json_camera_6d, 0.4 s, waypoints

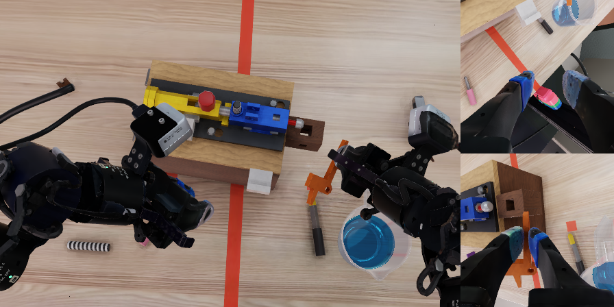R 142 3 685, -37 -36 86, 78 38 50, 5. L -36 58 612, 66 16 73, 62 44 -65, 28. Camera 819, 0 -24 -97
{"right": {"position": [0.142, 0.003, 0.685], "rotation": [0.509, -0.849, -0.138, 0.777, 0.385, 0.499], "gripper": 0.005}, "left": {"position": [-0.036, 0.058, 0.612], "rotation": [0.421, -0.887, -0.192, 0.620, 0.436, -0.653], "gripper": 0.028}}

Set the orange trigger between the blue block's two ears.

{"right": {"position": [0.081, 0.028, 0.671], "rotation": [0.602, -0.789, -0.128, 0.655, 0.395, 0.644], "gripper": 0.000}, "left": {"position": [-0.035, 0.060, 0.612], "rotation": [0.424, -0.886, -0.189, 0.621, 0.437, -0.651], "gripper": 0.028}}
